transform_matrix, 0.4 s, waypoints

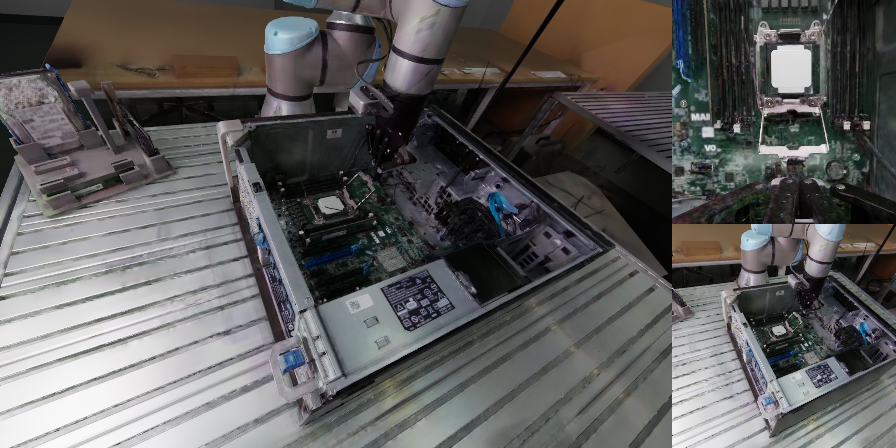R 334 70 91, 0 0 -100, -100 0 0, 0. Camera 661 -230 409, -55 38 -74, 42 90 15
matrix: 0.001 -1.000 -0.004 0.334 -1.000 -0.001 0.000 0.070 0.000 0.004 -1.000 0.091; gripper: 0.000

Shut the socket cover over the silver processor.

matrix: 0.000 -1.000 -0.005 0.333 -1.000 0.000 0.000 0.003 0.000 0.005 -1.000 0.101
